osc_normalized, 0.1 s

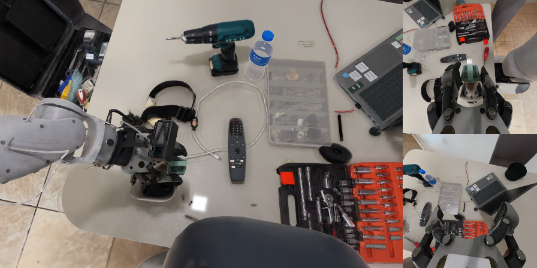R 557 -356 375, 78 19 -59, 24 -97 1, 121. L 300 120 280, 5 -82 -57, -100 -6 0, 41. Camera 170 44 953, 30 6 -95, 20 -98 0

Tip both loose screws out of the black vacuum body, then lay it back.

[0.000, 0.000, 0.000, 0.000, 0.000, 0.000, -1.00, 0.007, 0.032, 0.002, -0.004, 0.001, 0.010, 0.44]
